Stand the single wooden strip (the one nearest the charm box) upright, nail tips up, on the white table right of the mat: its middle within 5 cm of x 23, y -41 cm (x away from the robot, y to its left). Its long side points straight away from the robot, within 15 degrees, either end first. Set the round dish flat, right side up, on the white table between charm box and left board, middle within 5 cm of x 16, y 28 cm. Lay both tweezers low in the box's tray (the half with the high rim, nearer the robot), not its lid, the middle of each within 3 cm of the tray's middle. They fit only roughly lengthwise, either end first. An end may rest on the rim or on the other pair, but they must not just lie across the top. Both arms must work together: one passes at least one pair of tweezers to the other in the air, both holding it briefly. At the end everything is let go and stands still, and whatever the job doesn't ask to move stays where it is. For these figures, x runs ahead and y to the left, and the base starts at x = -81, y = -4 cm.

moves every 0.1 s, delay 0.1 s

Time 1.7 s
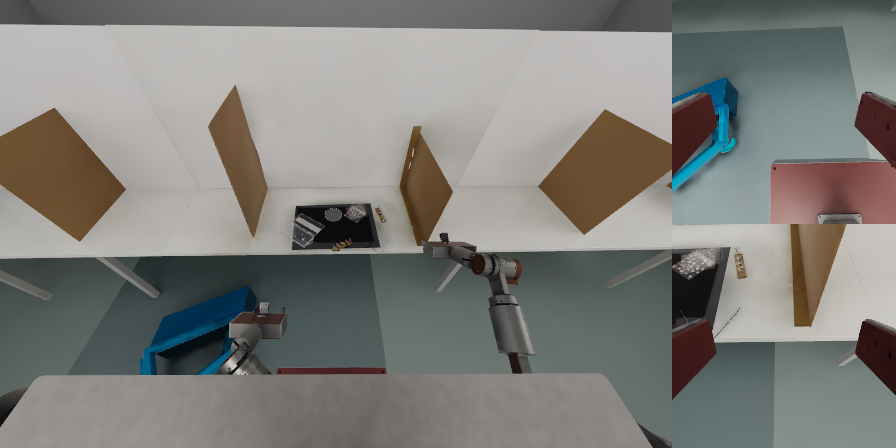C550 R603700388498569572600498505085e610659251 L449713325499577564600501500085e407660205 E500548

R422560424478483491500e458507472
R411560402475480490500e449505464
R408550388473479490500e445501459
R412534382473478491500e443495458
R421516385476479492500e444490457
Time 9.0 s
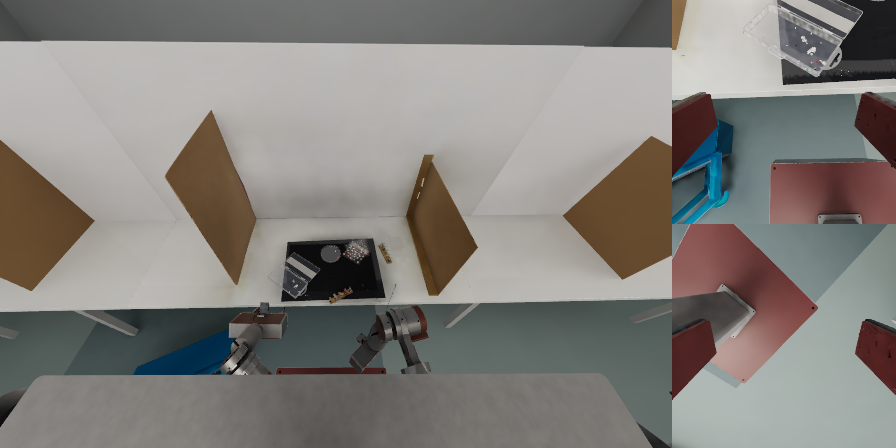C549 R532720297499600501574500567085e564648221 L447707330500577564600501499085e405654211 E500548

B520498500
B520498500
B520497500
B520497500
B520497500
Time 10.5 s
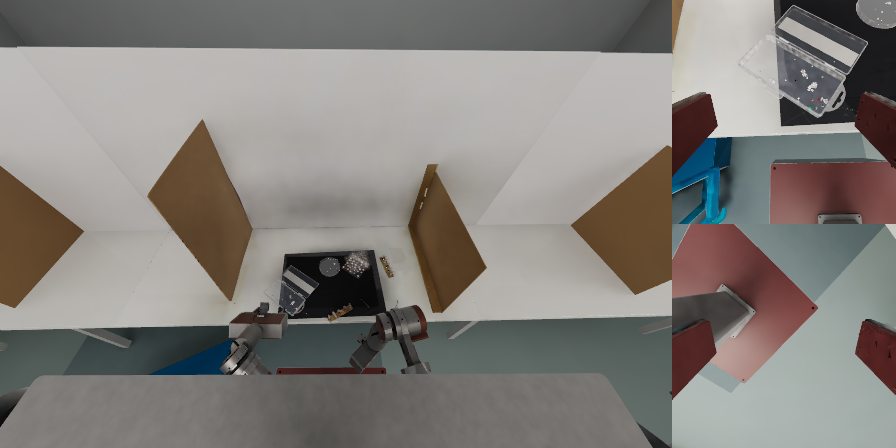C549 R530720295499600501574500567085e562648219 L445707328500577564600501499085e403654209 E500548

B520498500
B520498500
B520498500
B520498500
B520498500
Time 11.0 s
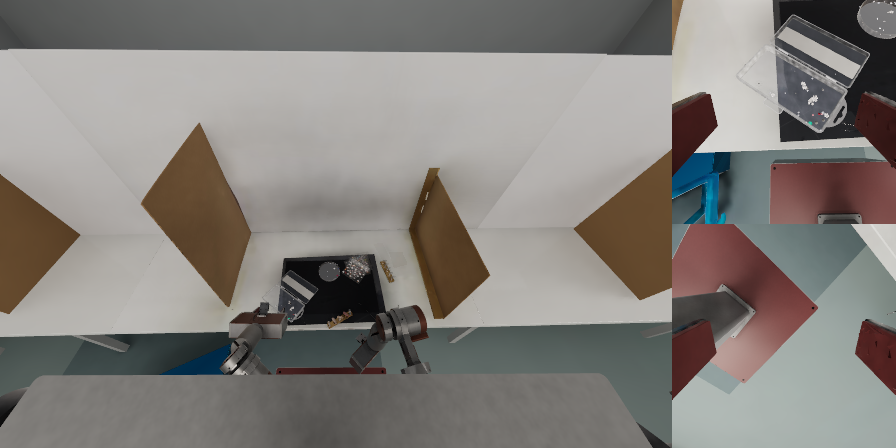C549 R530725297499600501575500567085e561654221 L445713330500577564600501499085e402660212 E500548

B520498500
B520498500
B520497500
B520497500
B520497500
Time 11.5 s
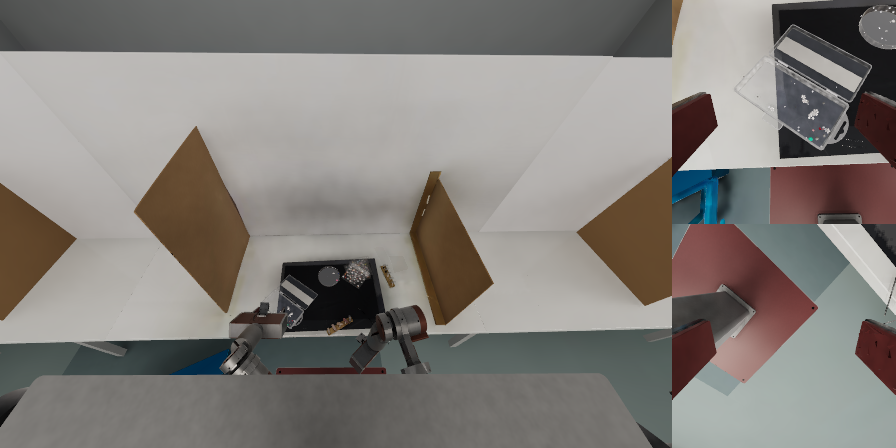C549 R529719297499600501574500567085e560647221 L444706330500577564600501499085e402653211 E500548

B520498500
B520498500
B520498500
B520498500
B520498500
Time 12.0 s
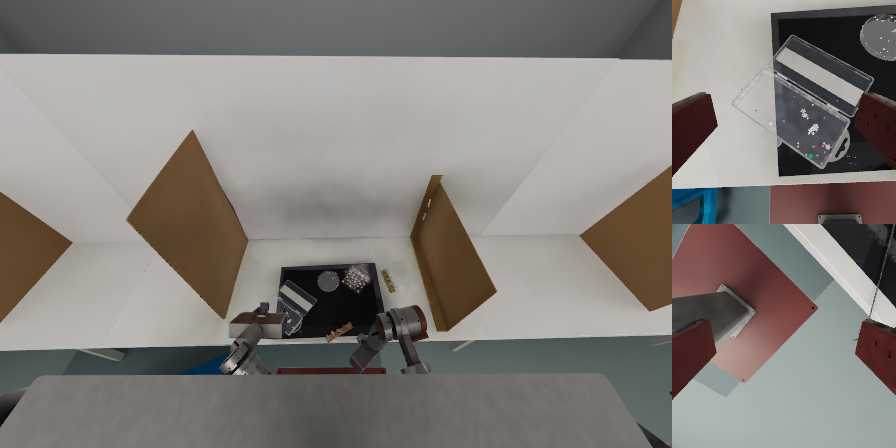C549 R534717298499600501574500568085e566646223 L449704331499577564600501500085e407652212 E500548

B520498500
B520498500
B519498500
B519498500
B520498500
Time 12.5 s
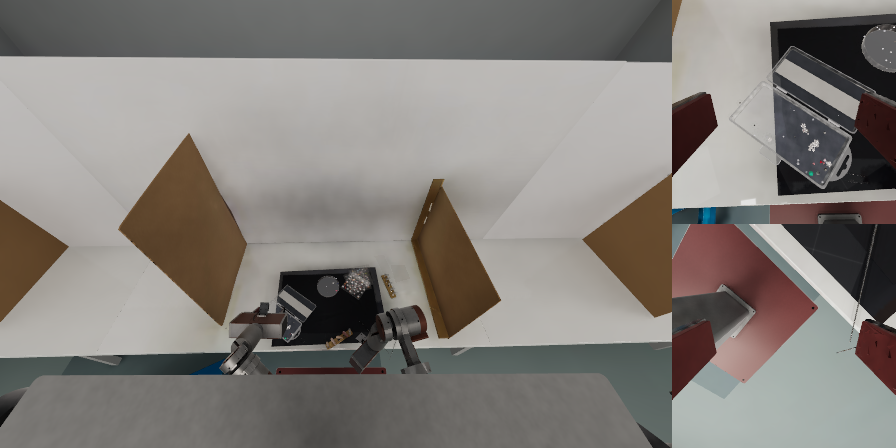C549 R531721296499600501574500567085e563649220 L446708329500577564600501499085e404656210 E500548

B520498500
B520498500
B520498500
B520498500
B520498500
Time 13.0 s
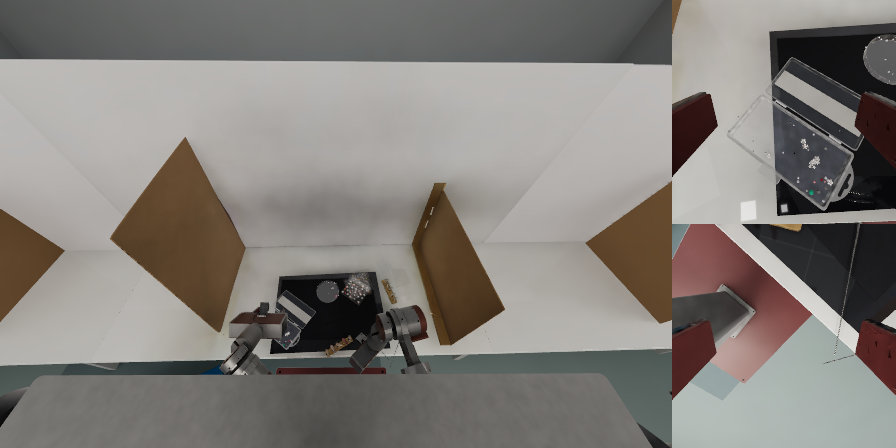C549 R531718298499600501574500567085e562646222 L446705332500577564600501499085e403652213 E500548

B520498500
B520497500
B520497500
B520497500
B520498500
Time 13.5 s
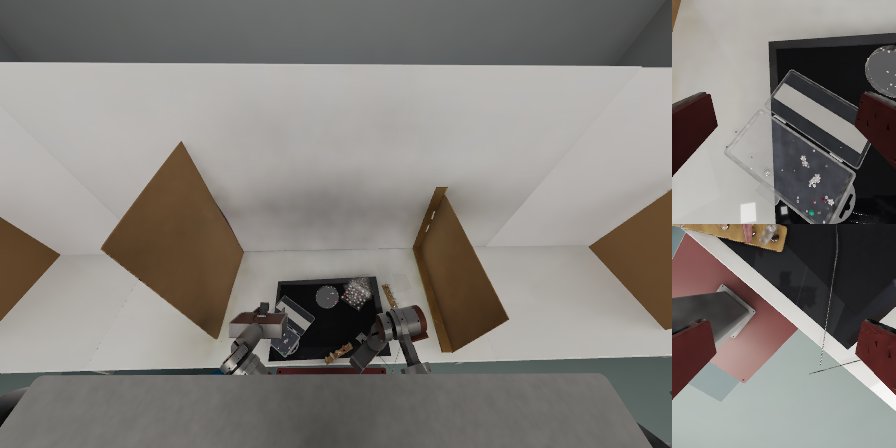C549 R530720297499600501574500567085e561648221 L445707330500577564600501499085e402654211 E500548

B520498500
B520498500
B520498500
B520498500
B520498500
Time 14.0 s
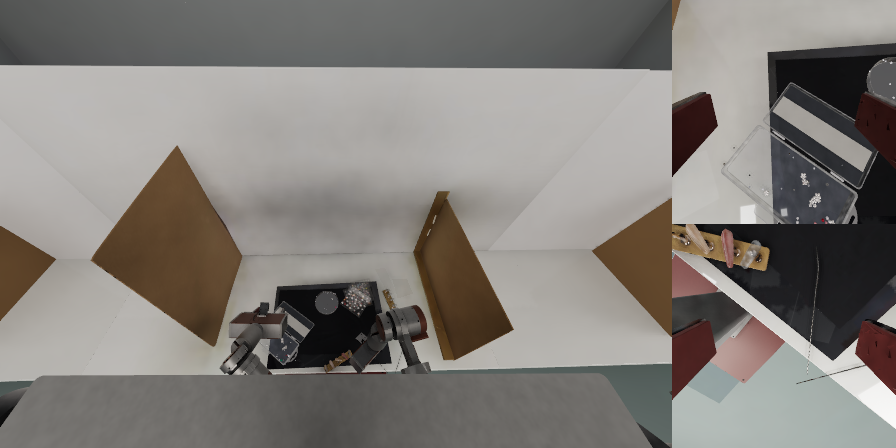C549 R533722294499600501574500568085e565650219 L447709327499577564600501500085e406656208 E500548

B520498500
B520498500
B520498500
B520498500
B520498500
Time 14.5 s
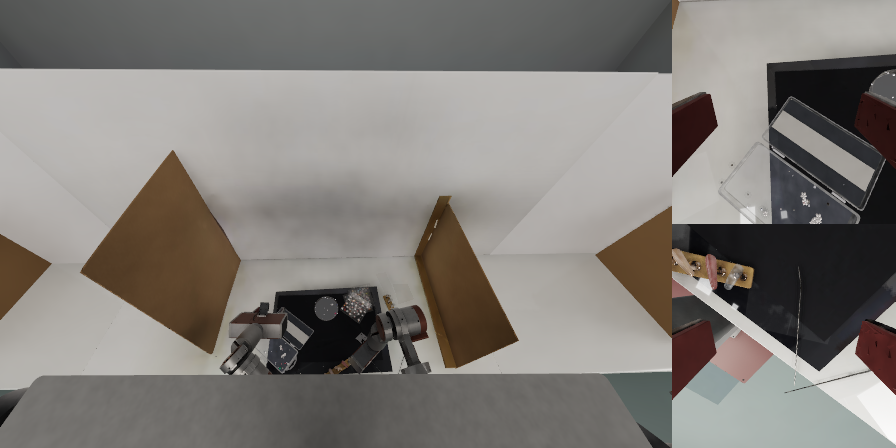C549 R527720295499600501574500567085e559648219 L442707328500577564600501499085e400655209 E500548

B520498500
B520498500
B515498500
B510498500
B505498500
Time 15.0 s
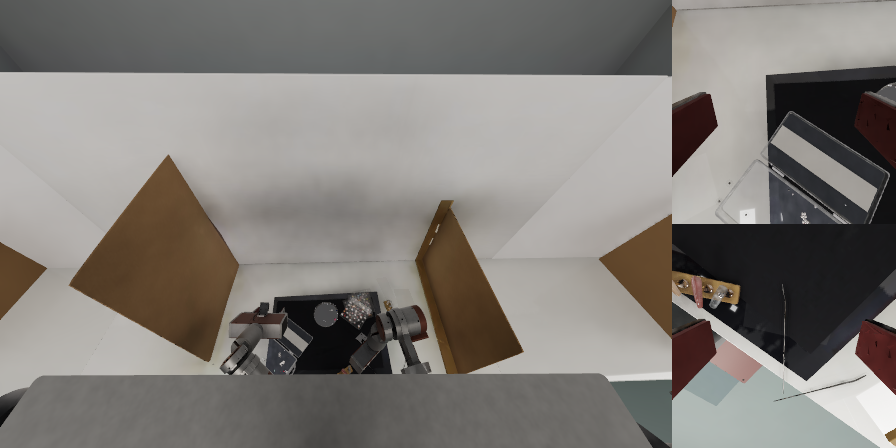C549 R531714297499600501574500567085e562643221 L446702330500577564600501499085e403649211 E500548

hold
hold
hold
L504502500499501500500e502501502
L515508501497505501500e504502509
L530515502495511503500e506505520
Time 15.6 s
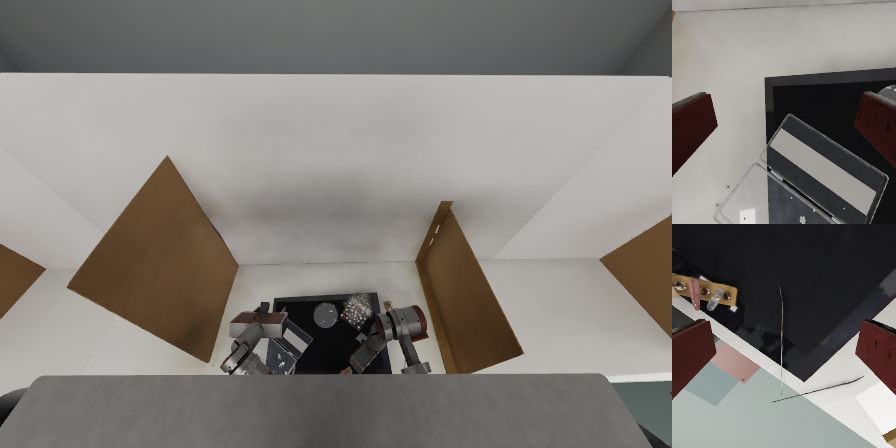C549 R531719293499600501574500567085e562648217 L448708327501578563600502496085e404655212 E500548

L542520502493516504500e508506529
L550523502491521505500e511506537
L555524501491525507500e513505544
L557524498490528508500e514502550
L554523496490531509500e515499554
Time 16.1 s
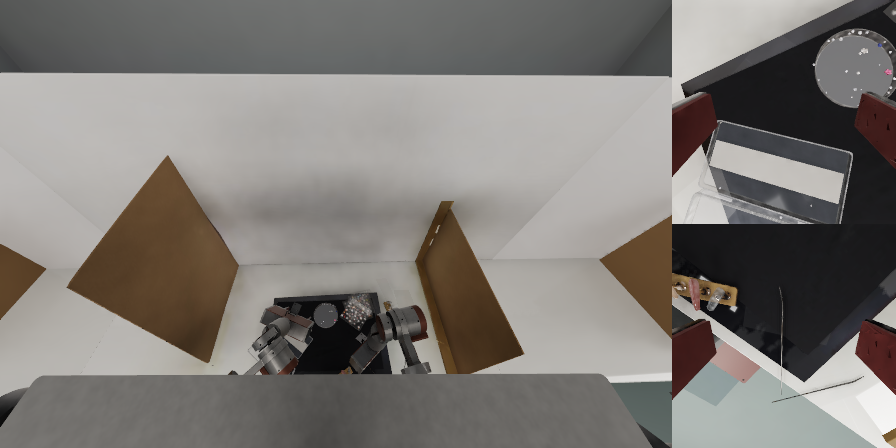C549 R530719293499600501574500567085e562648217 L475721326514588544588509453084e410656231 E500548

L547521495490533510500e515496556
L539519495490533511500e516492557
L529515496491533512500e517488556
L519511497491531512500e516485553
L510508499491528511500e514483549
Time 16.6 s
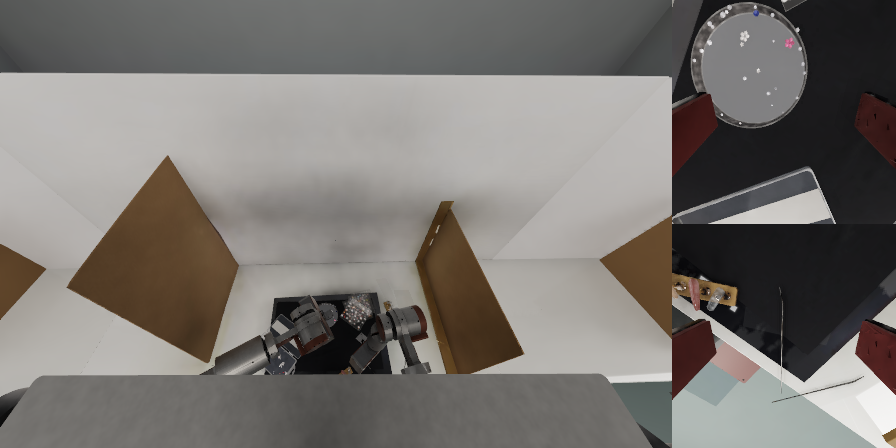C549 R530719293499600501574500567085e562648217 L493731322514597519545511411084e417653257 E500548

L503504501492525510500e512482543
L497502502494521509500e511483536
L495500504495517507500e509485529
L495499504495512505500e507488521
L497498503497506503500e505492512
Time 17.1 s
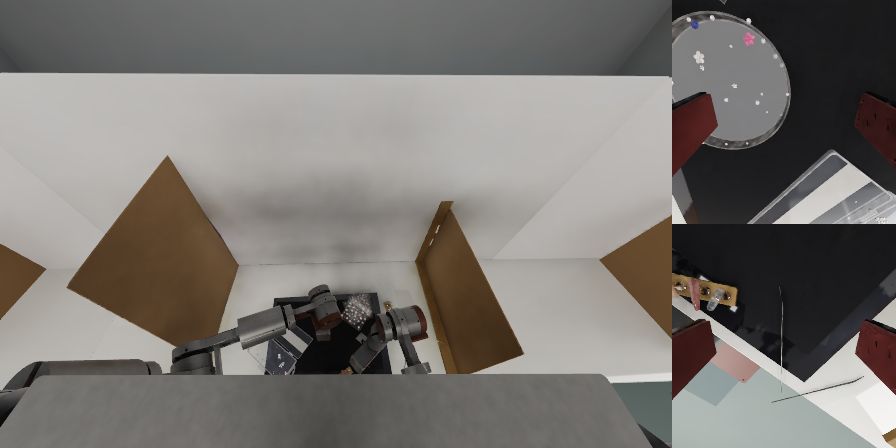C549 R530719293499600501574500567085e562648217 L493733323501600501502501400084e423644277 E500548

Le501497504
hold
hold
hold
hold
L501504499500500500460
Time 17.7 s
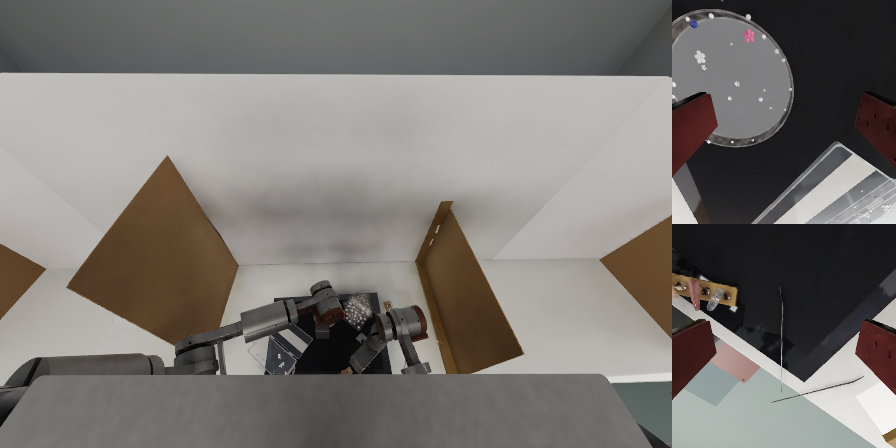C549 R530719293499600501574500567085e562648217 L493733323500600500500500400084e425643279 E500548

L501508497500500500460
L502508498500500500460e508504487
L502508498500500500473e510504486
L503508496500500500487
L501508497501500500495
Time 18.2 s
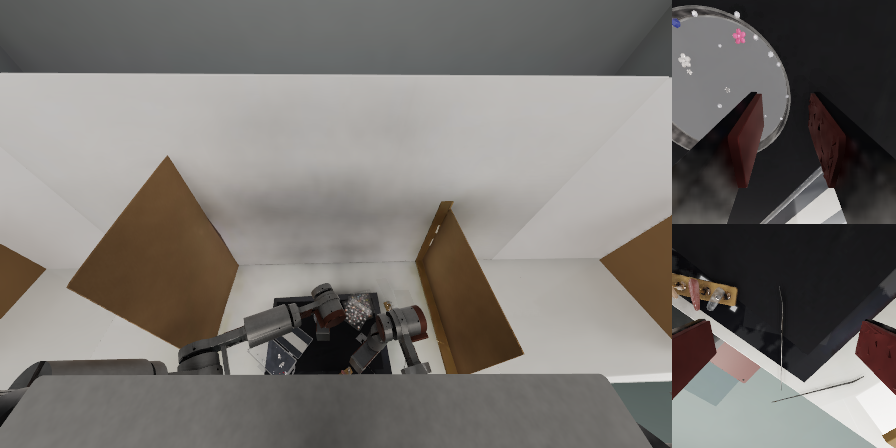C549 R530719293499600501574500567085e562648217 L493737322500600500500500400024e428644276 E500548

L501508499
L500509500
L500505500e506500495
L500502500e506501494
L501502499
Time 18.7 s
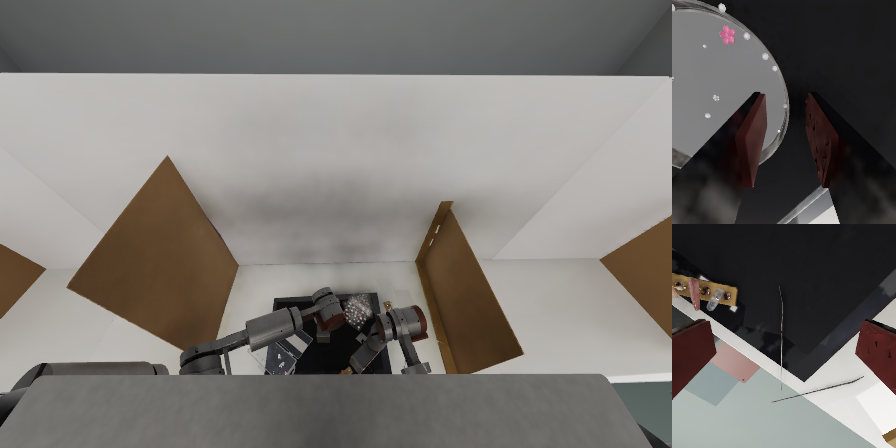C549 R530719293499600501574500567085e562648217 L494740322500600501500501400023e429644274 E500548

L501502500
L500502500
L500502500
hold
L500502500
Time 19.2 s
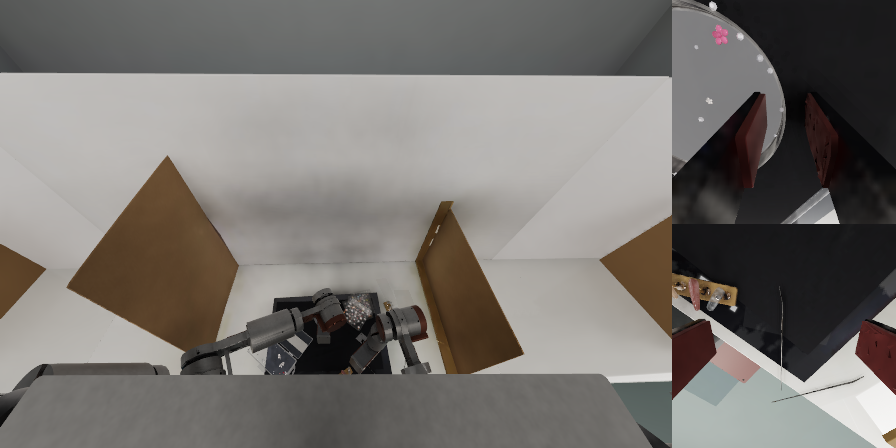C549 R530719293499600501574500567085e562648217 L493741321500600501500501400022e430644274 E500548

L500502501
L500502501
hold
L500502499
L500502500
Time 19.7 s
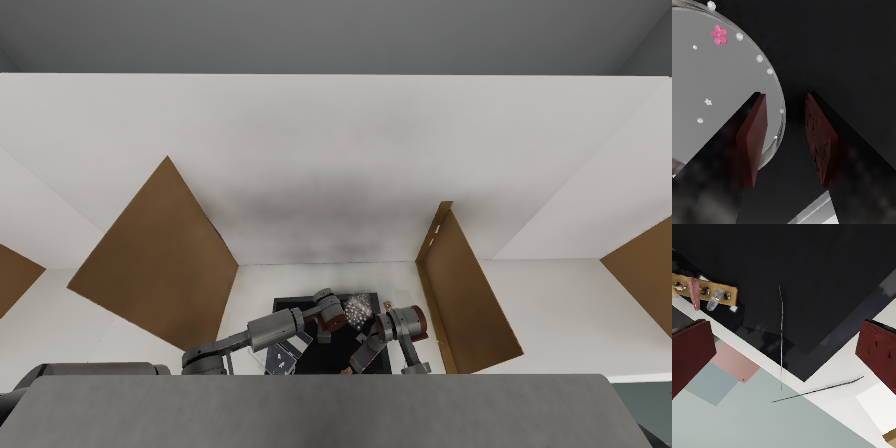C549 R530719293499600501574500567085e562648217 L494742322500600501500501400022e430644274 E500548

L500502500
L500500500
L500500500
L500500499
L499499499
hold
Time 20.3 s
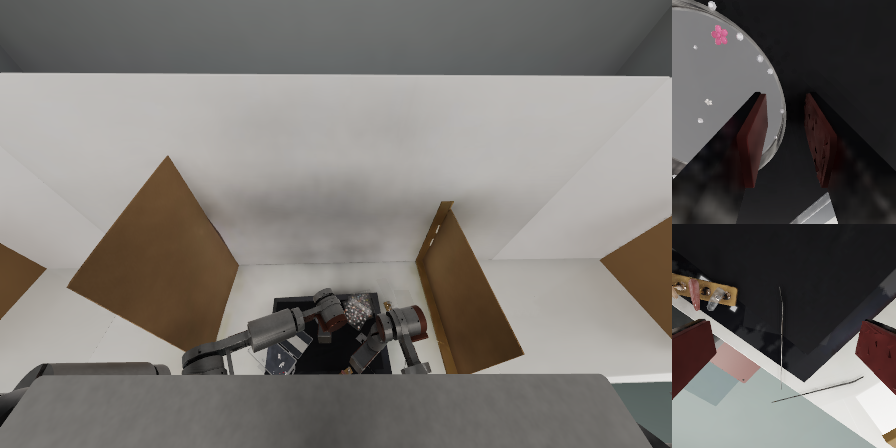C549 R530719293499600501574500567085e562648217 L494742322501600502500502400022e431644274 E500548

L500500500
L500500500
L500499500500500500478
L500500500500500500478
hold
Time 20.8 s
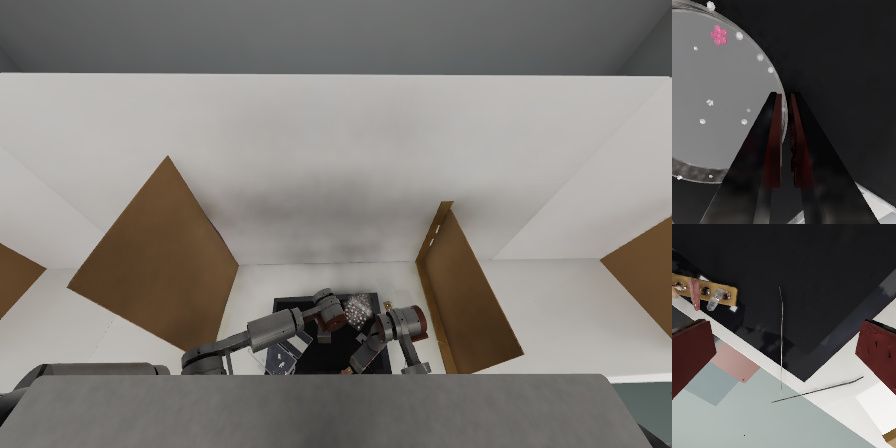C549 R530719293499600501574500567085e562648217 L494742322501600501500501400003e430644274 E500548

hold
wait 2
L500491500
L500482500
L490468500
L480456501
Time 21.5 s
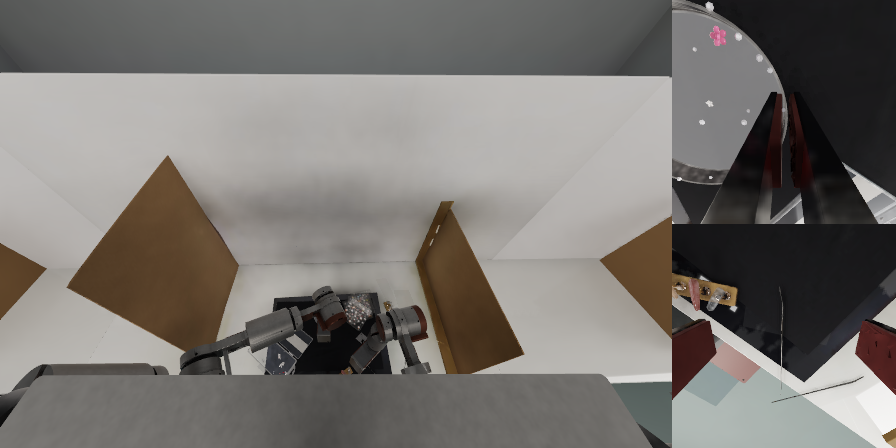C549 R531719293499600501574500567085e562648217 L492733322500600501500501400003e428645273 E500548

L486475501
L496496500
hold
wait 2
L495502500499497500497e497502498
L480505501498488498497e488507490
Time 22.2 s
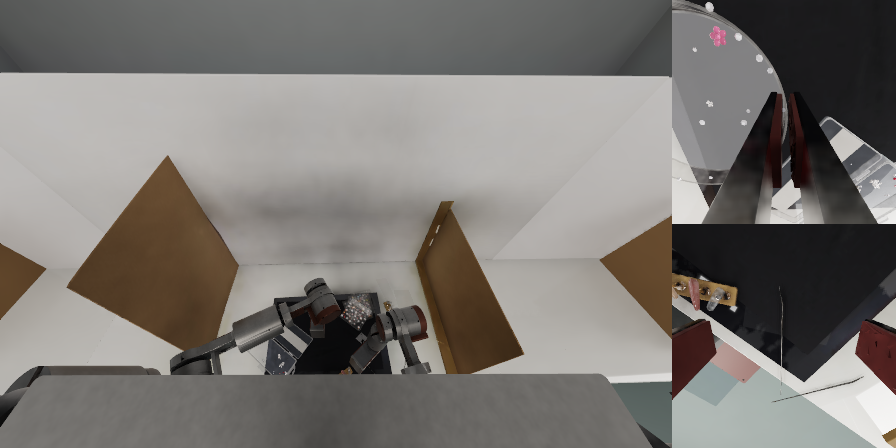C549 R530719293499600501574500567085e562648217 L488727322500600501502501400003e421648270 E500548

L458510502497477497497e476513479
L437515503496468498497e469515471
L419515503497462499497e464515465
L405513502498460501497e461513461
L398510499499462503497e463510461
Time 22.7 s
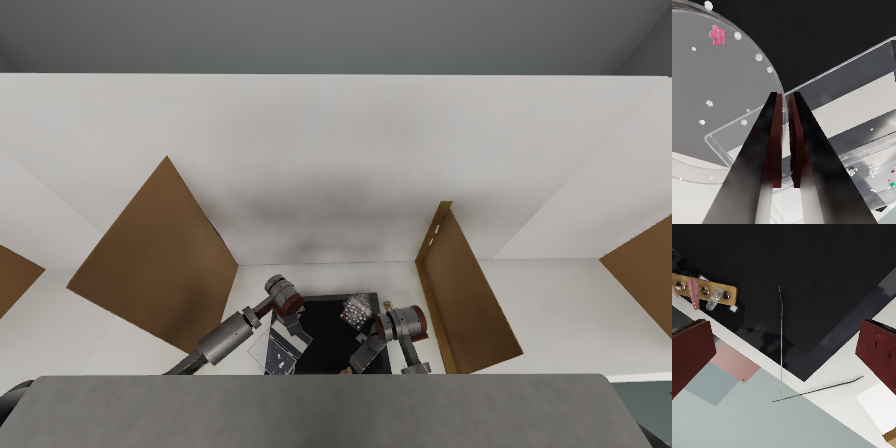C549 R531719293499600501574500567085e562648217 L452733324505600497560495420003e407653257 E500548

L403506496501467504497e467506464
L421502494502474504497e474503471
L451499495501485503497e484501483
L482500498500495501497e494500494
L497500500
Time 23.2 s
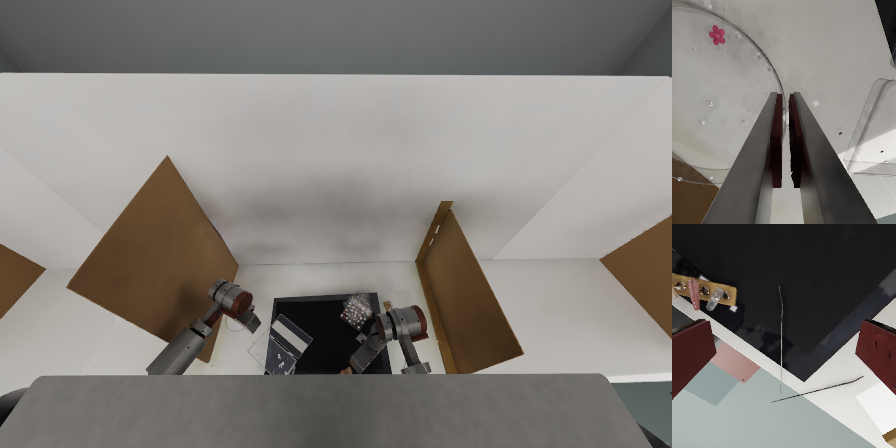C549 R530719293499600501574500567085e562648217 L417735322499600500586500450003e395656244 E500548

hold
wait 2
L500505501
L500510501
L500511501
L500512501
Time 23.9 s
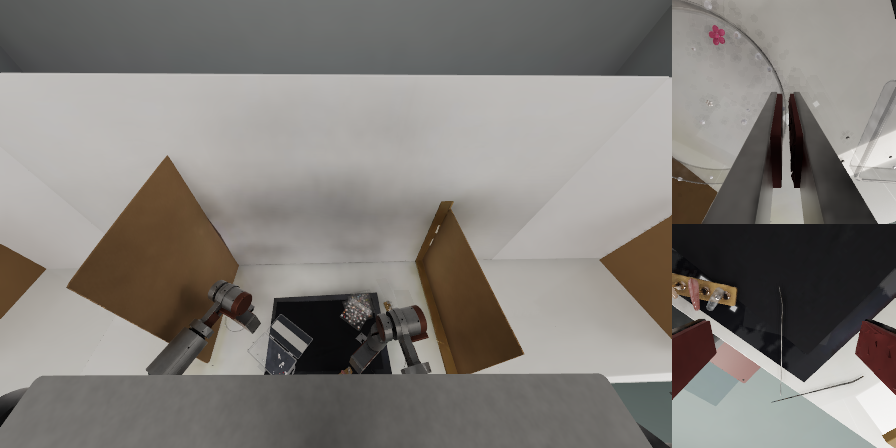C549 R531719293499600501574500567085e562648217 L417737323499600500586500450003e395656244 E500548

L500510500
L500507500
L500505500
L500504500
L500502500501500500514
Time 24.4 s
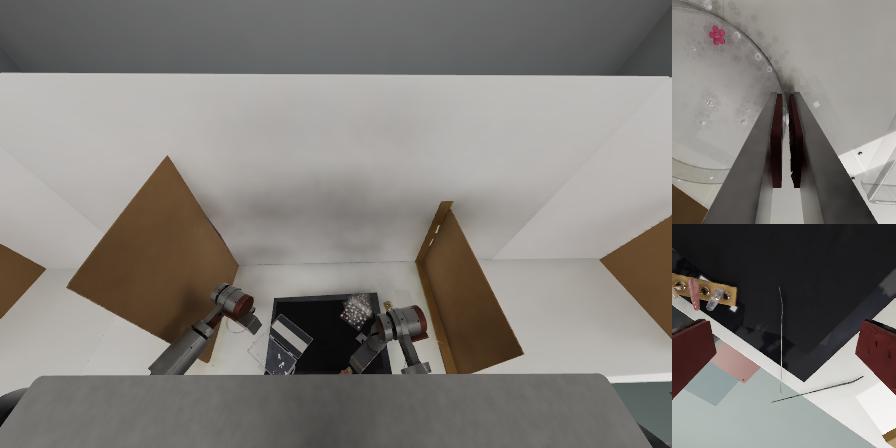C549 R531719293499600501574500567085e562648217 L417741323499600500586500450003e395656245 E500548

L500501500501500500511
hold
hold
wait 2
L500491500
L500482500
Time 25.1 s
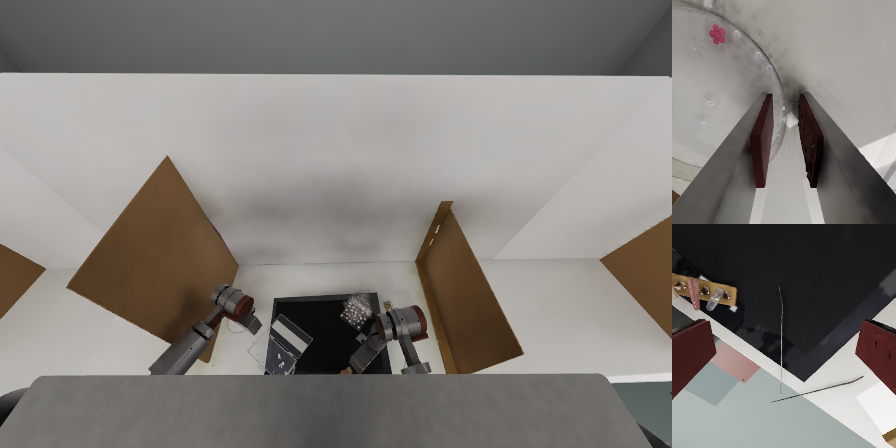C549 R531719293499600501574500567085e562648217 L417740323500600501587501450014e395656244 E500548

L503475500500500500511
L505471499500500500511
L510470497
L515470496
L510483498
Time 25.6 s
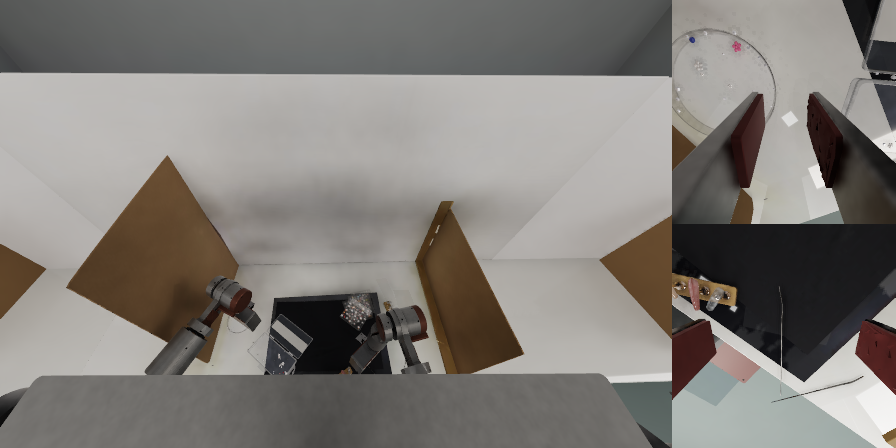C549 R531719293499600501574500567085e562648217 L422725322500600501587501450025e396656244 E500548

L503496500
hold
hold
R501514497e506502500
R504539490e517506497
R506543487e520507496
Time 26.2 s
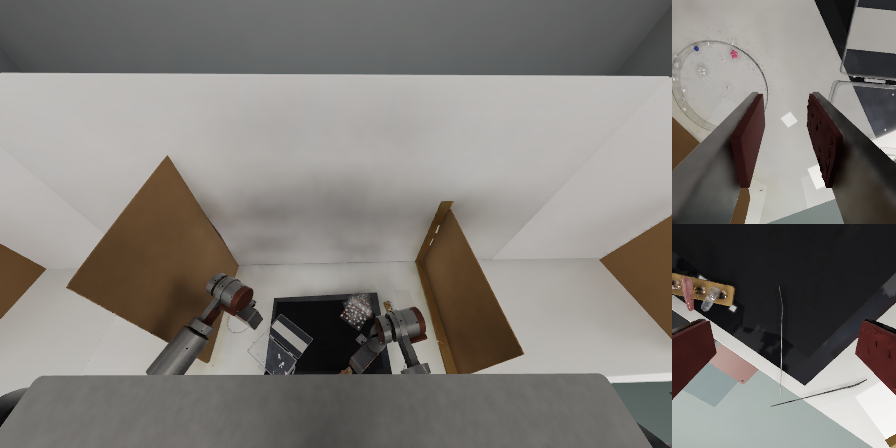C549 R531727292499600501574500567085e564648217 L423723322500600501587501450025e398656244 E500548

R504521493e510503498
R501504499
hold
hold
hold
R501504499499501500460
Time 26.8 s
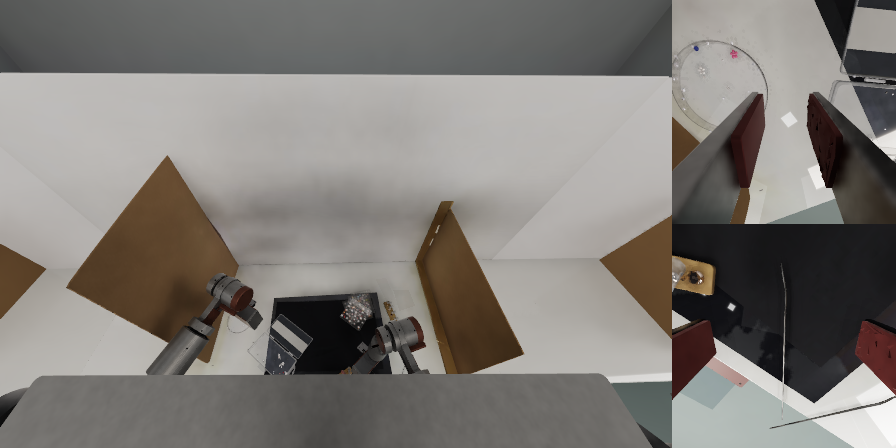C549 R533733290500600501574499567085e569650216 L423723322500600501587501450025e398656244 E500548

R501507499499501500460
R500507500500501500460
R500507500500501500476e515506507
R501508499500500500491e518508509
R503508500
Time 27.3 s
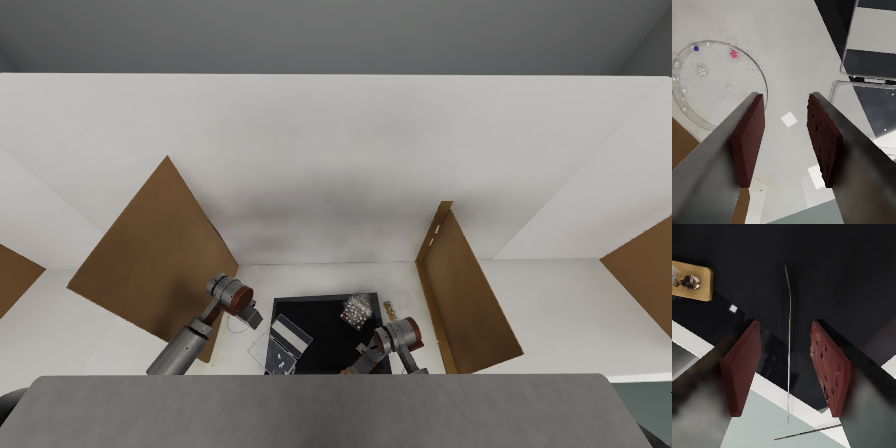C549 R532736289500600500575500566028e571651218 L423723322500600501587501450025e398656244 E500548

R501508500
R500508500
R500507500e510504507
R500507500e512505508
R501505501
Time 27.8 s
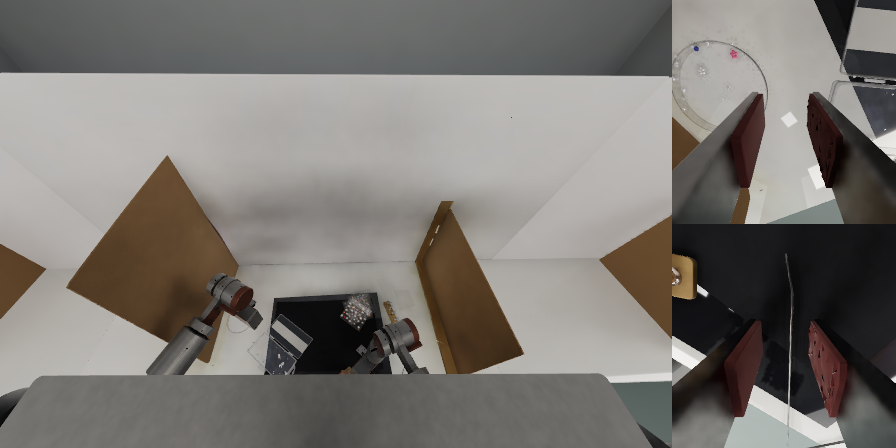C549 R532740289500600500575500566027e575653220 L423723322500600501587501450025e398656244 E500548

R501503500
R500502500
R500502500
R500502500e508503506
R500502500e510503507
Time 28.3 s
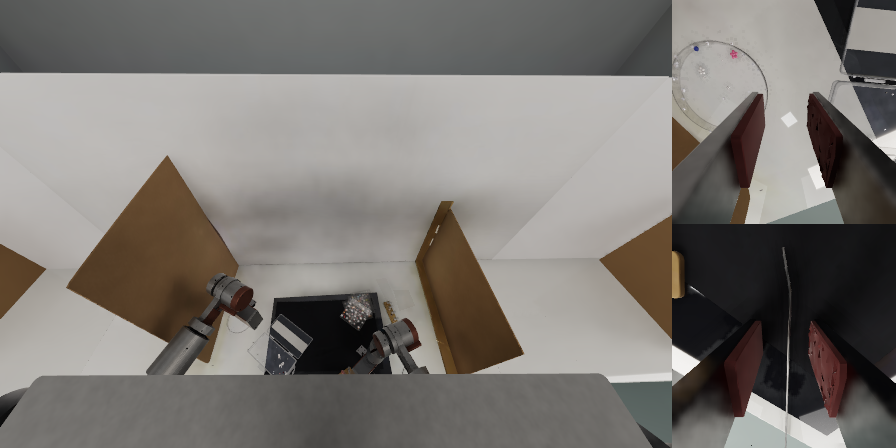C549 R532742289499600501575500566027e576653221 L423723322500600501587501450025e398656244 E500548

R501502501
R501502500
R501502500
R500500500
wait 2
R501499499
R501498499
hold
